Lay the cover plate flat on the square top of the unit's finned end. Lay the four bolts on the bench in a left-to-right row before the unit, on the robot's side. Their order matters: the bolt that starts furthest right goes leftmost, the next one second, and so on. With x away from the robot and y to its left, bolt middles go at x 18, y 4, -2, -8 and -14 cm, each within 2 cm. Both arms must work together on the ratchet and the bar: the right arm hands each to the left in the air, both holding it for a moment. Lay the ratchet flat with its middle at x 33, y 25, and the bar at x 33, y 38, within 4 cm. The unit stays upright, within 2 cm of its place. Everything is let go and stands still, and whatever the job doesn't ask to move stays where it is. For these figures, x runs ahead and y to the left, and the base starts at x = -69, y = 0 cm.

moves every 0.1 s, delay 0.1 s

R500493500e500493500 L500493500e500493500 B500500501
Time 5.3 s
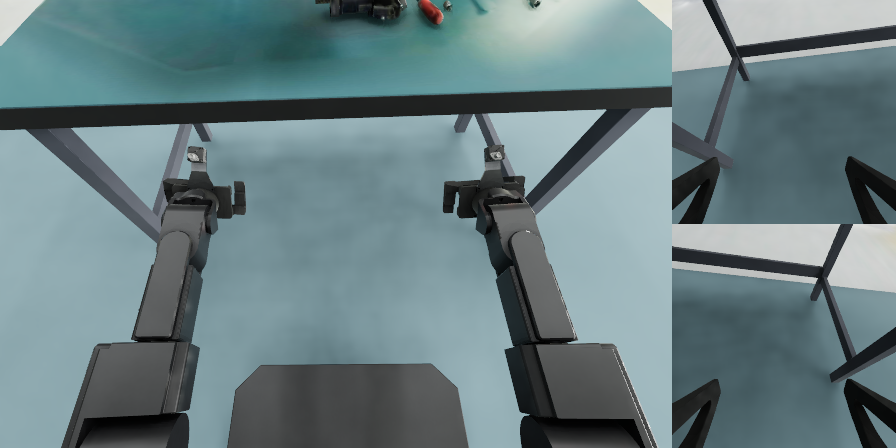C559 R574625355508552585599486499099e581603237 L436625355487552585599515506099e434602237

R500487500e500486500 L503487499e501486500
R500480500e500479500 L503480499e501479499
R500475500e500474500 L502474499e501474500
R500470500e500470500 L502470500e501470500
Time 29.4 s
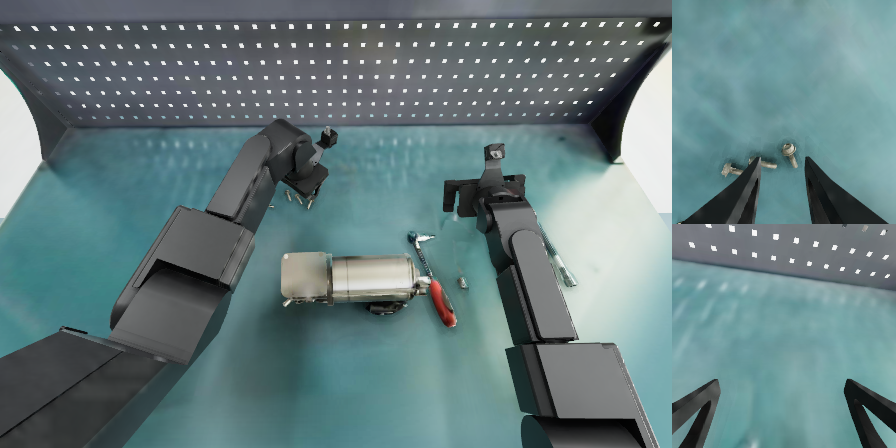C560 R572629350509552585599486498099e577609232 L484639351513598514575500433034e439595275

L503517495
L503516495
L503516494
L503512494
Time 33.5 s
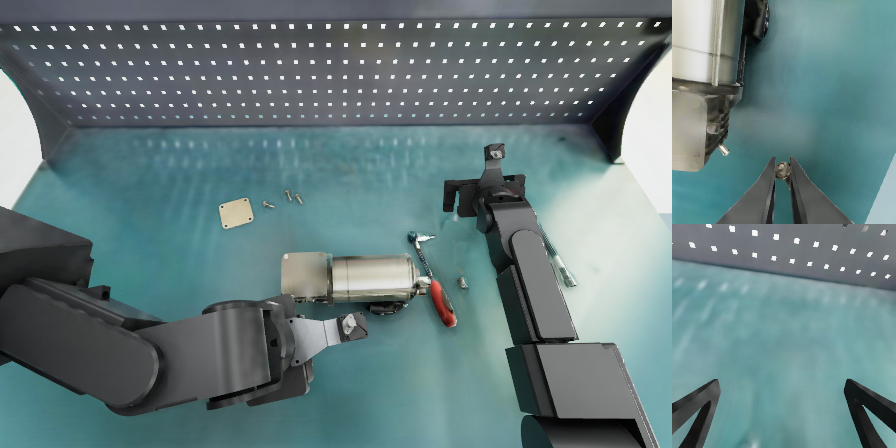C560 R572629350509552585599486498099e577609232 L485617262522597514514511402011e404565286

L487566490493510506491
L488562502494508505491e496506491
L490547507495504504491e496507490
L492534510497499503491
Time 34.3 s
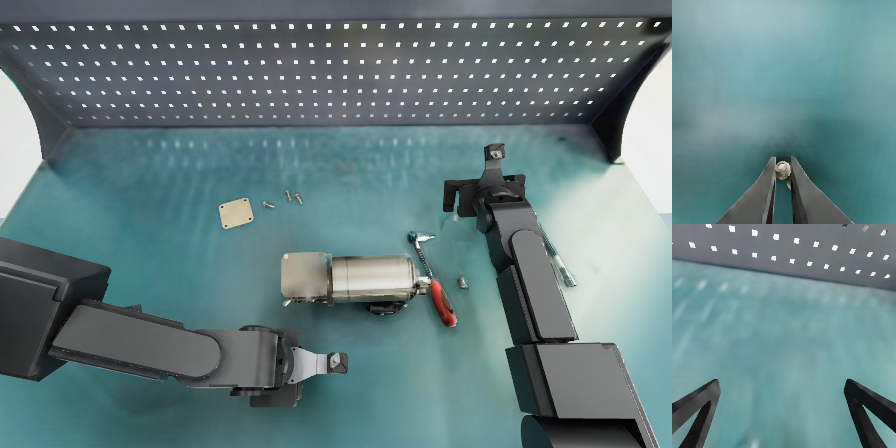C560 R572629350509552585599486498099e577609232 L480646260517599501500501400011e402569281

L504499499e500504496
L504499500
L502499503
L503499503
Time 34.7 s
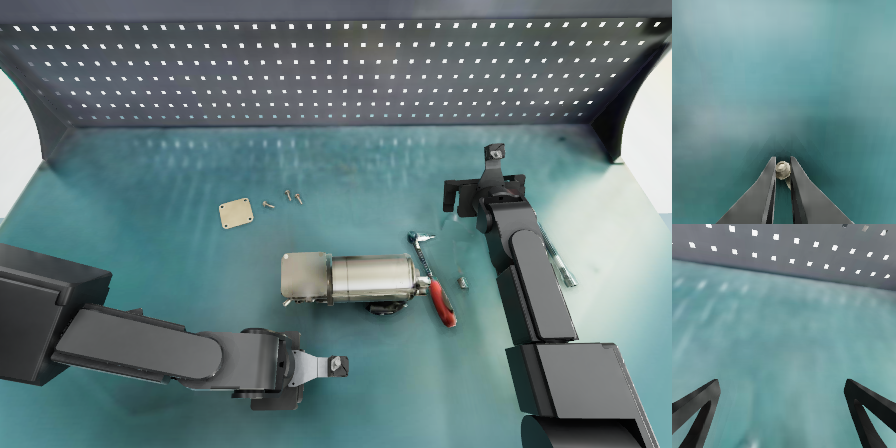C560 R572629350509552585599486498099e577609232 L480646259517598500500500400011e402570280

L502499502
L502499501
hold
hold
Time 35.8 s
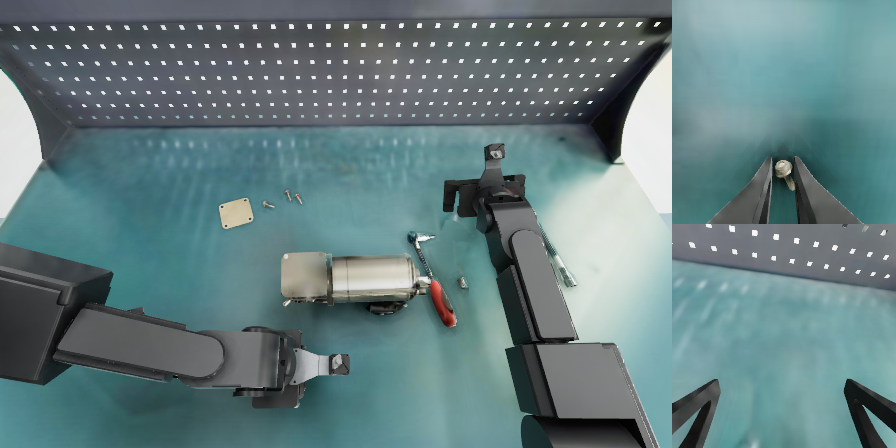C560 R572629350509552585599486498099e577609232 L481646260518598500500500400037e402570280

L500499500500500500509
hold
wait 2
L500492500
L500484500
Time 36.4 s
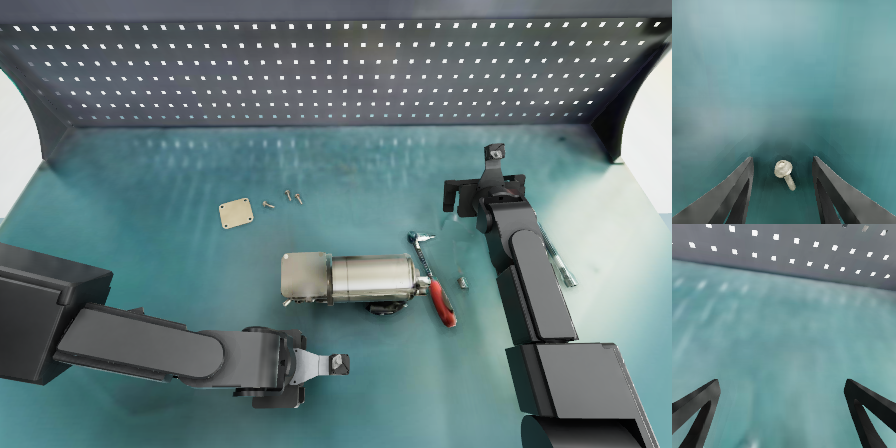C560 R572629350509552585599486498099e577609232 L480646260516599500500500400046e401570280

L493476497502498498500
L484470497505497497500
L466465501506495497500
L459461503506493496500
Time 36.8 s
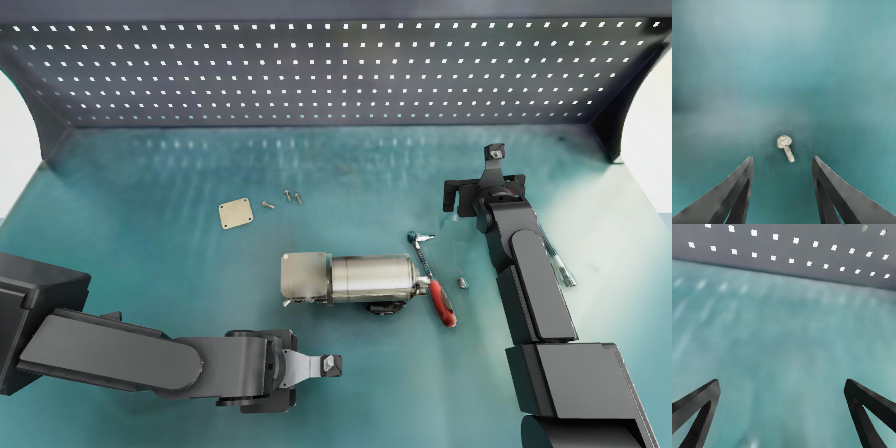C560 R572629350509552585599486498099e577609232 L475637260519598507504506400046e394564276

L458459520504492497500e451450472
L463461530501492498500e459446476
L474464553503490499500
L480470559501491501500
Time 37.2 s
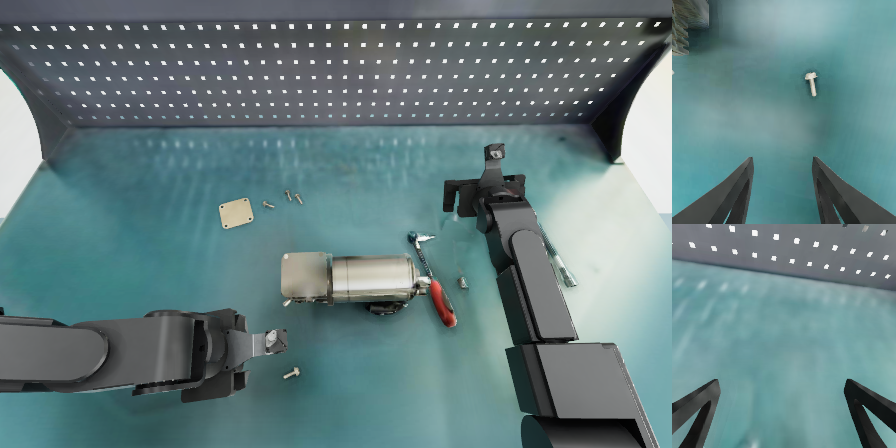C560 R571629350509552585599486498099e577609232 L460624269520598509516506401046e380548269

L490479567500493501500
L491487573499492503500
L497494576499491505500
L504497574499492504500e520501528
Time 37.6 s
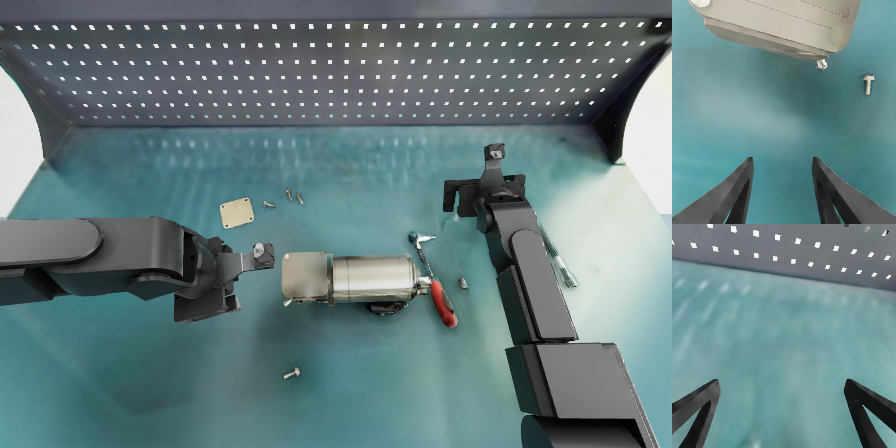C560 R572629350509552585599486498099e577609232 L458618293517598505525501403046e381539275

L509502572498493504500e526507531
L510505571498492505500
L513509570498492505500
L515510569498492505500
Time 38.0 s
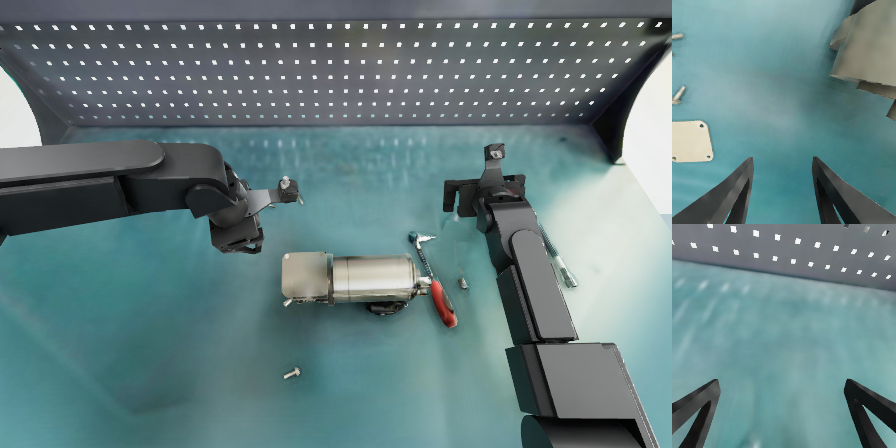C560 R572629350509552585599486498099e577609232 L465620317512599501531497405046e393541288

L515515566499492506500
L518518565499492506500
L519522559499493506500e553514528
L517525557500493506500e556515524
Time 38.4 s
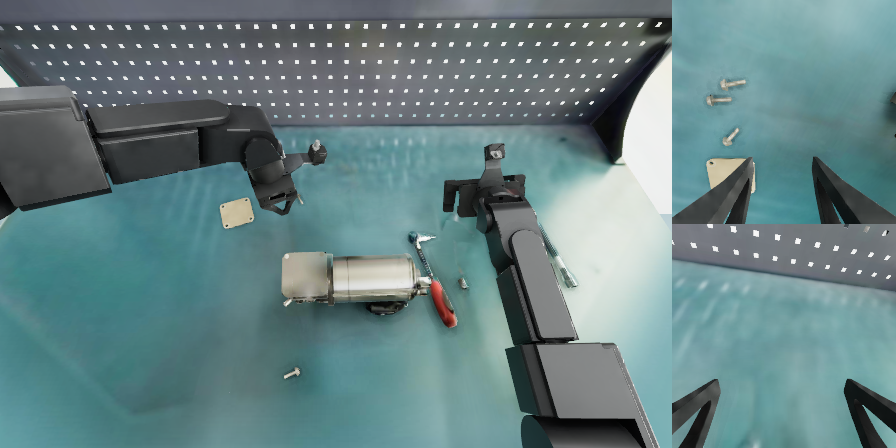C560 R572629350509552585599486498099e577609232 L474627339505600499537497407046e412545300

L511527542501493504500
L504531527500494504500
L497525511500496503500
L492519506500497503500
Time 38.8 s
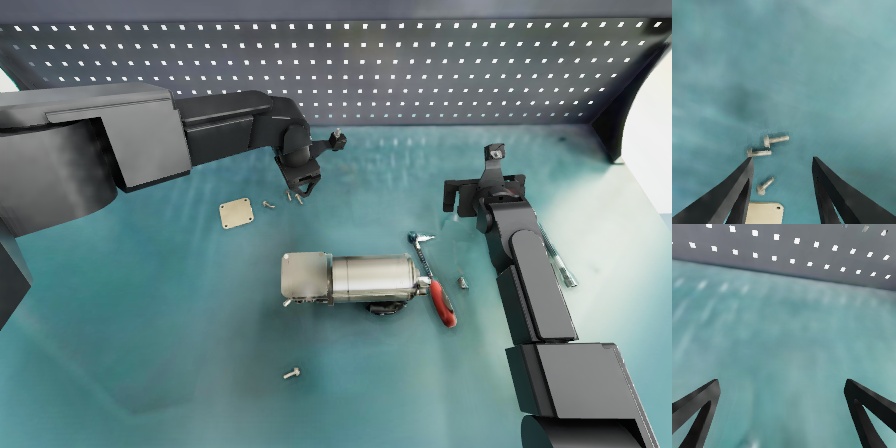C560 R572629350509552585599486498099e577609232 L480636352502600501543500410046e427550306

L494510500
L494506500
L497502499
L498501499
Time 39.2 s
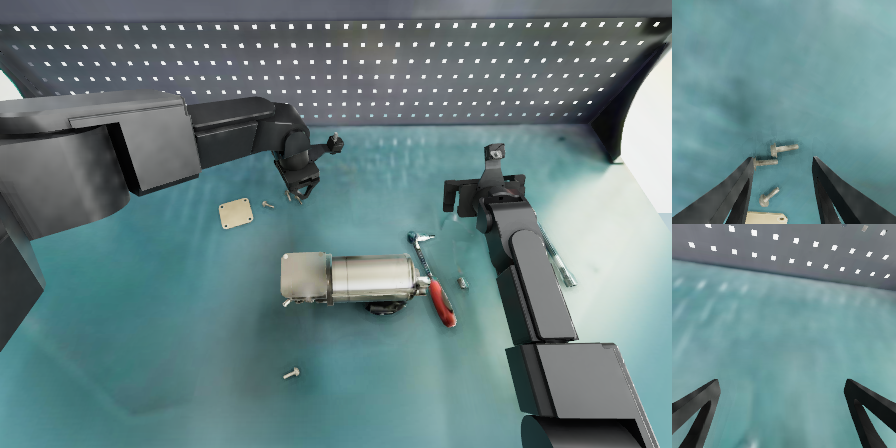C560 R572629350509552585599486498099e577609232 L479639352501600500544500410046e429551306

L498501499
L498501499
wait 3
L500504500
L501509500
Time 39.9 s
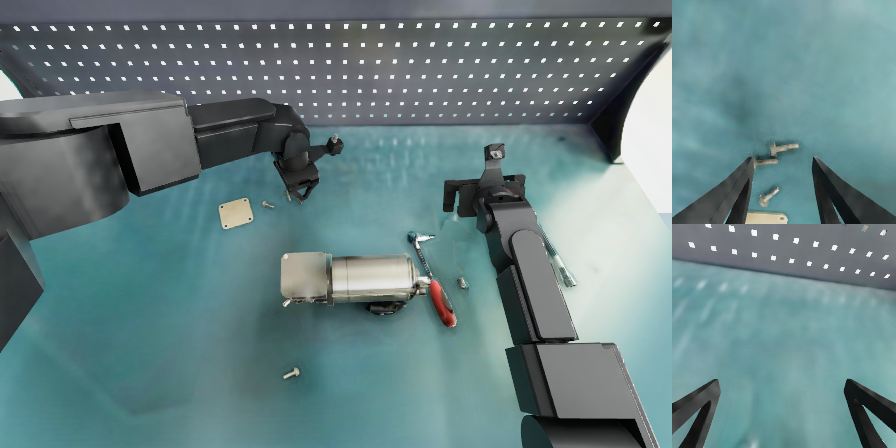C560 R572629350509552585599486498099e577609232 L478639352501600501543500410046e429551306

L501512498
L501512498
L500510499
L499509500
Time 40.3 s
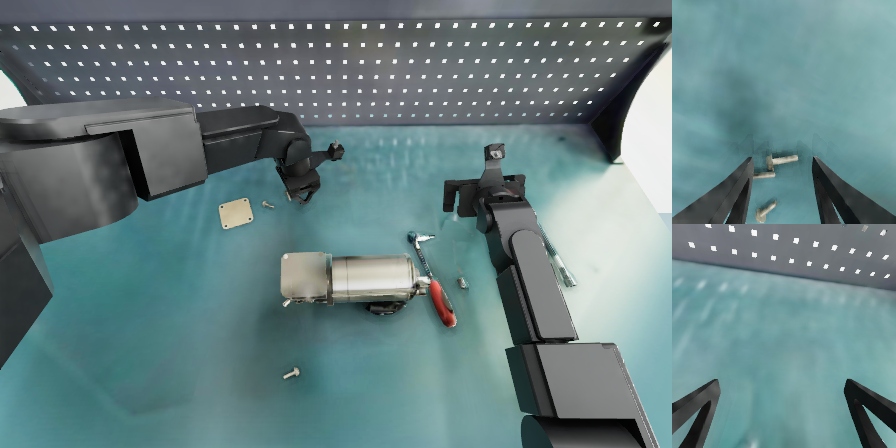C560 R572629350509552585599486498099e577609232 L479643351501600500543500410046e431553306

L499506500
L499503500
L500500500
hold
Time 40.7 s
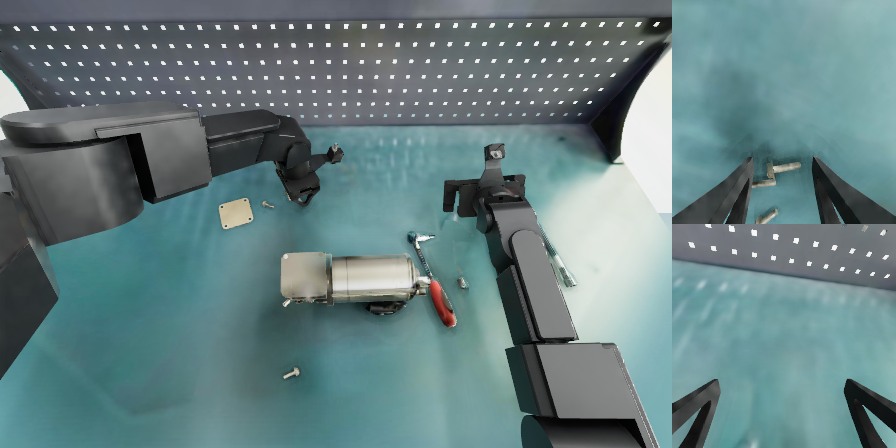C560 R572629350509552585599486498099e577609232 L478645351501600500544500410046e432554306

hold
L502500500
L502501500
L502502500
L499504500
L499503499
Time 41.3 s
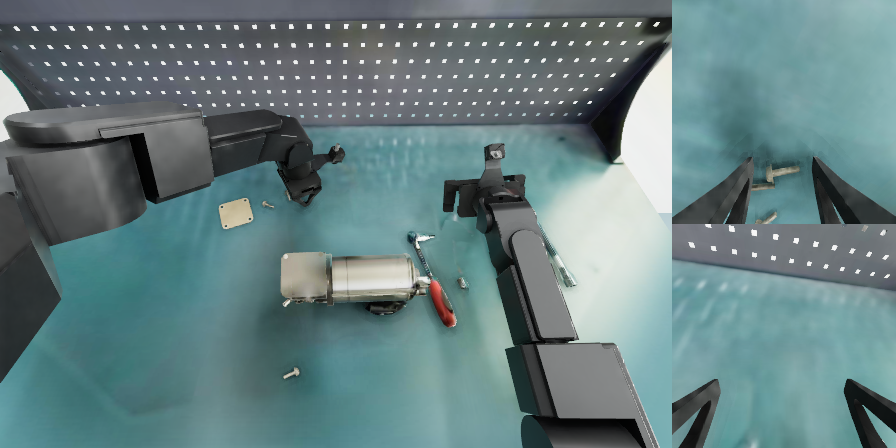C560 R572629350509552585599486498099e577609232 L479646352501600500543500410046e433554306

L498501499
L499500500
hold
L499500500500500500460
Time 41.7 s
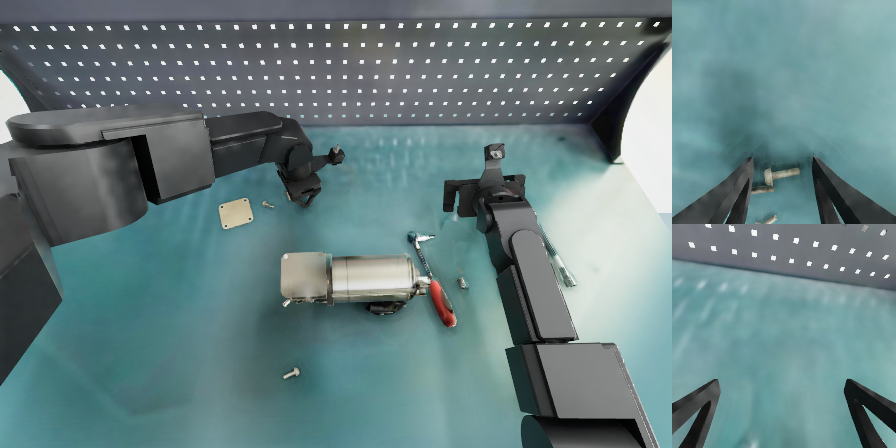C560 R572629350509552585599486498099e577609232 L479646351501600500544500410046e433554306

L499500500500500500460
L499500500500500500469
L499500500500500500475
L499499500500500500475
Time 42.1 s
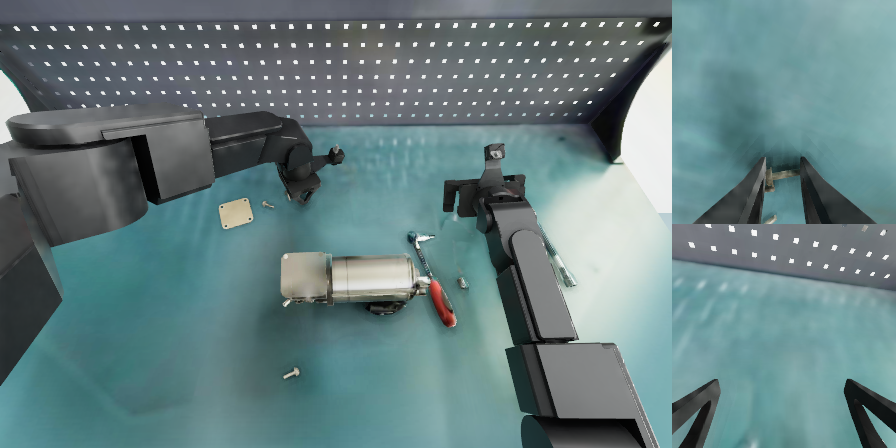C560 R572629350509552585599486498099e577609232 L479646351501600500544500410026e432554306

L500500500500500500475
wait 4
L500492500
L500484500
L503466498
L503451497
L506437491503504497490
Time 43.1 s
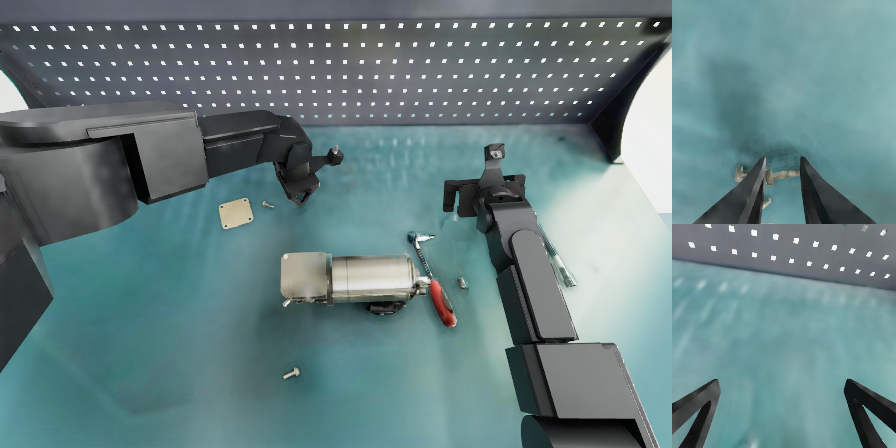C560 R572629350509552585599486498099e577609232 L477639349497600498544500410026e427551305

L511433481503506496490
L515437465502509496490
L515441458503510496490
L515447450503512495490
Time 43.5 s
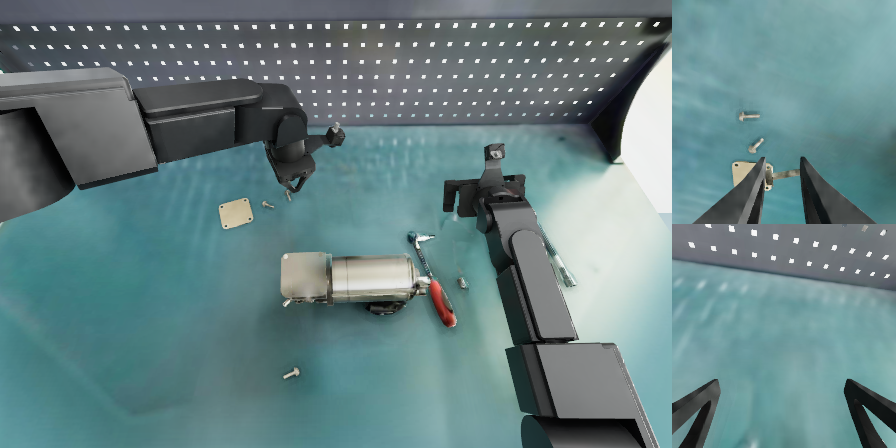C560 R572629350509552585599486498099e577609232 L478619339497600501538502408026e415543303

L514451446503513496490
L514458441503514497490e482475495
L514462439504514497490e488473498
L510470434504516499490
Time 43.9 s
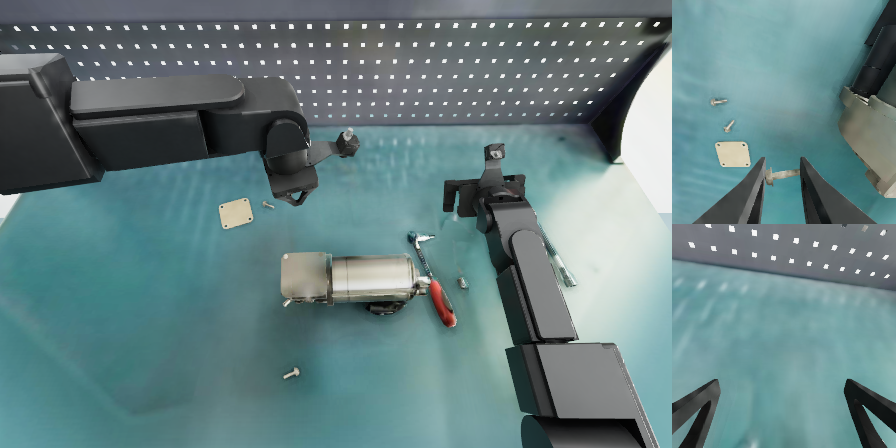C560 R572629350509552585599486498099e577609232 L482604319500600506525506403026e408538300

L510478431503516498490
L511486429502517498490
L511492428501518499490e515497510
L512502426500518500490e527501515
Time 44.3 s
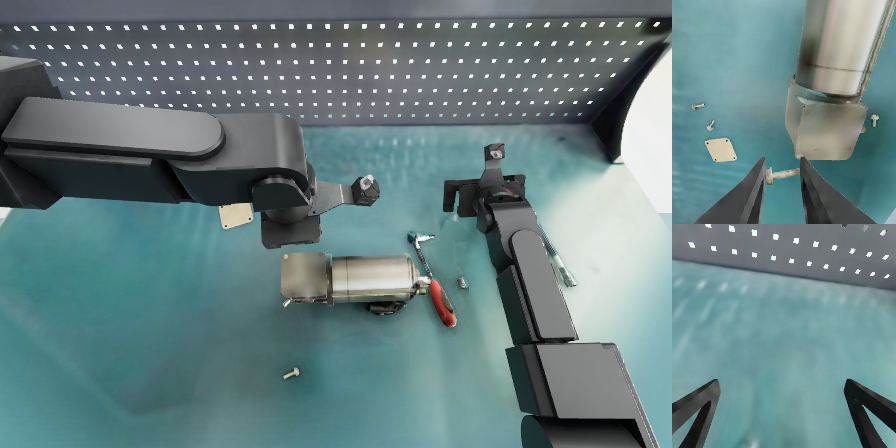C560 R572629350509552585599486498099e577609232 L485600295502599510509510401026e410537302

L513505430502521500490
L513515431498521500490
L511526432496520501490e547534510
L511538444496519502490e545535505
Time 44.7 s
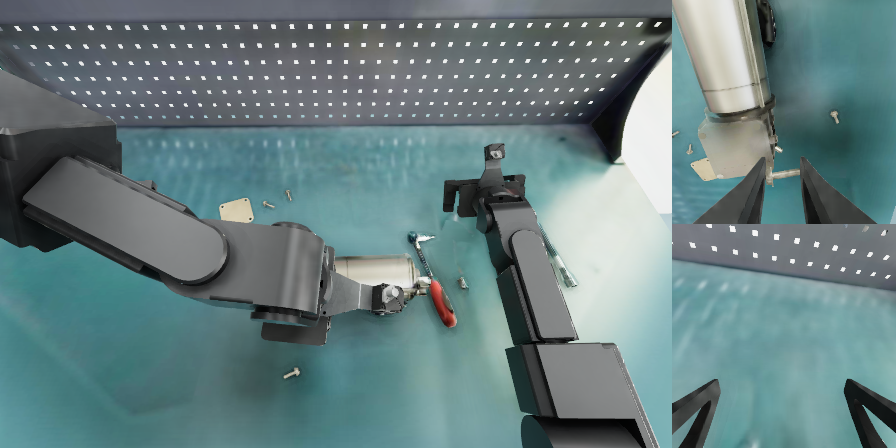C560 R572629350509552585599486498099e577609232 L491607272504599513484514402026e422545305

L509544454496520503490
L507555472494516504490
L506562488495514505490
L504558506497509506490e501527487
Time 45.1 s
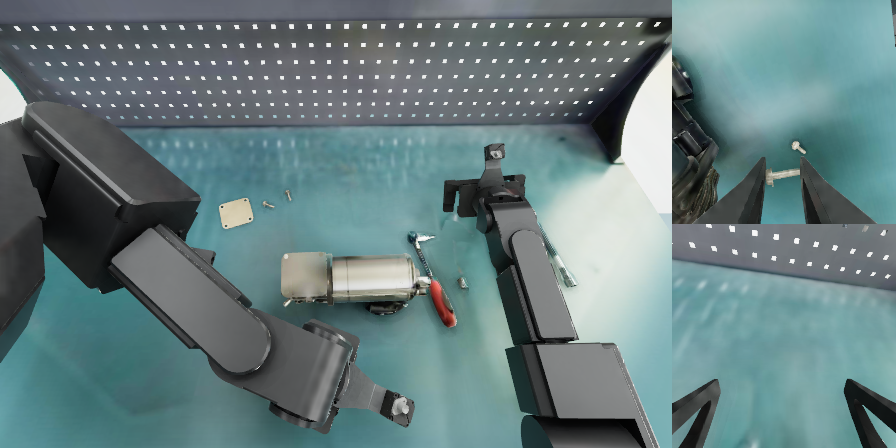C560 R572629350509552585599486498099e577609232 L495626258505600505457506410026e434558305

L502553510496507505490e493527484
L503539512497500502490
L499527517501498503490
L500516511e489514488
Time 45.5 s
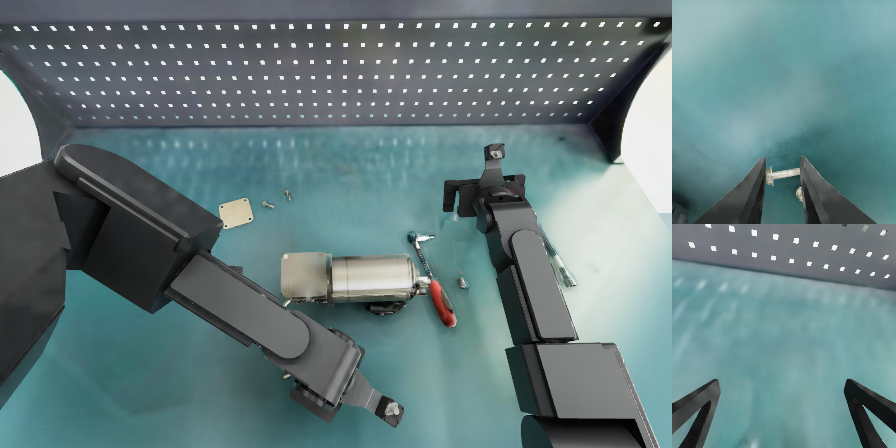C560 R572629350509552585599486498099e577609232 L495643259500600499450499413026e435566300

L501512505e485518484
L501506500499496499490
L499501506
L498500507
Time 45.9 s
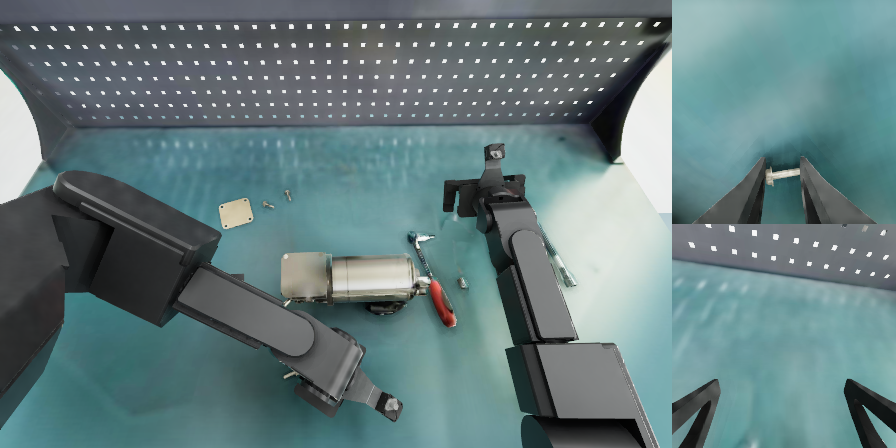C560 R572629350509552585599486498099e577609232 L496646259500600499449499414026e433570297

L498500507
L498500507
L498500507
L498500506
L498500506
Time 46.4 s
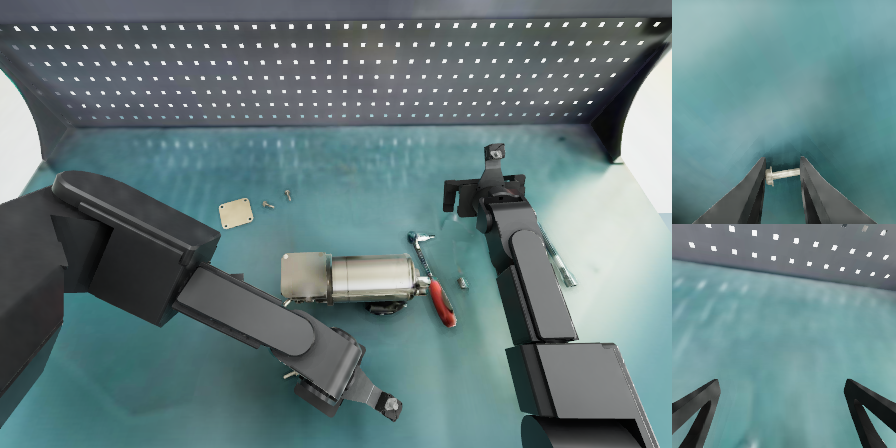C560 R572629350509552585599486498099e577609232 L496646259501600499449499414026e432570297

L498500506
L498500506
L498500505
L498500505
L498500505501499501514
L499500504501499501509
L499500503501499501508
hold
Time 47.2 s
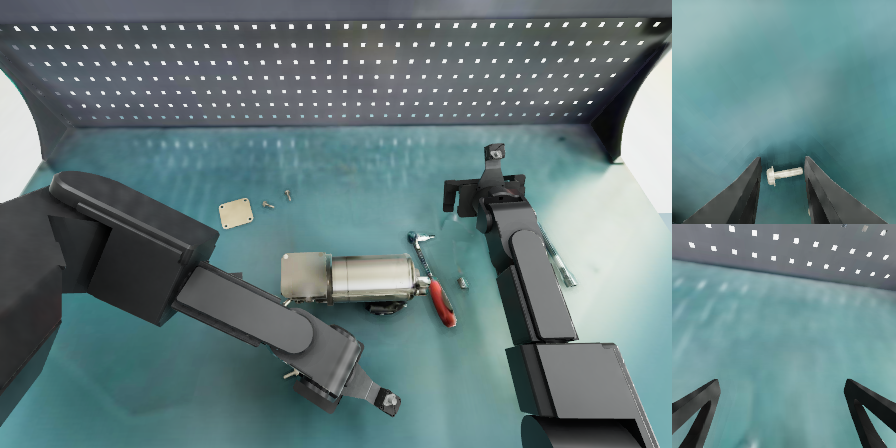C560 R572629350509552585599486498099e577609232 L495646260499600500450500413034e432570297

hold
hold
L501491498
L501484495
L502466488499500498500
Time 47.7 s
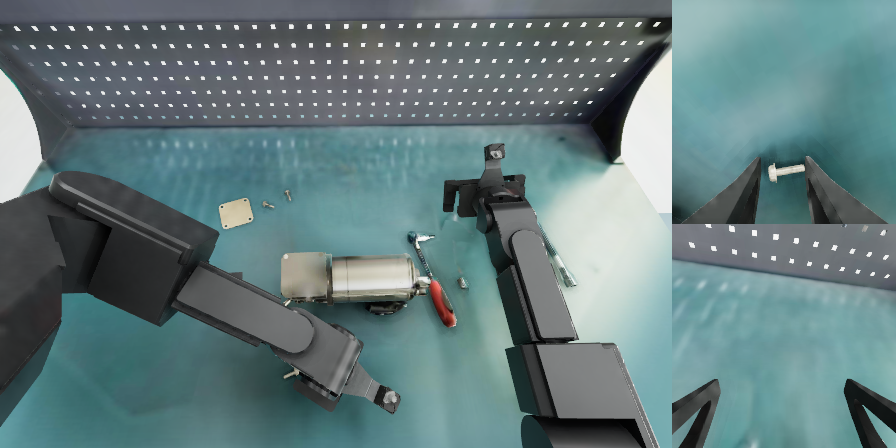C560 R572629350509552585599486498099e577609232 L495645261498600502452501412034e431569297

L503451484498499497500e490494500
L502437486499493495500e487490502
L501431490500486495500
L498431498501483495500
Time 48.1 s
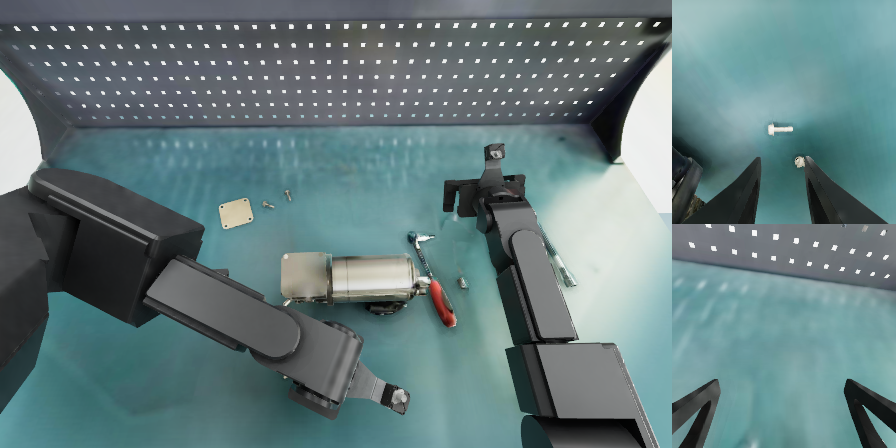C560 R572629350509552585599486498099e577609232 L493626259496600504466503406034e428564299

L498436507502479493500
L493447518504480496500
L492457516502481496500e503452519
L491468520501478497500
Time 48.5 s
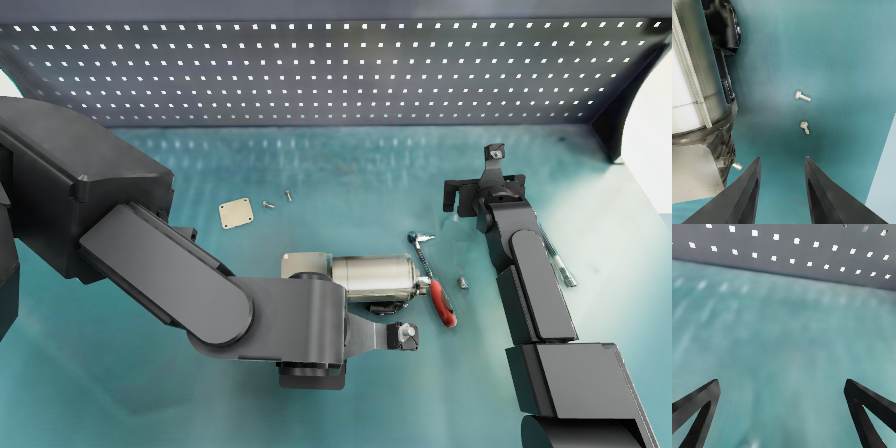C560 R572629350509552585599486498099e577609232 L492606268501600508504508400034e427550305

L489472527502478497500
L489480533501475496500
L489484537502475497500e478473498
L490490542502474497500e482473498
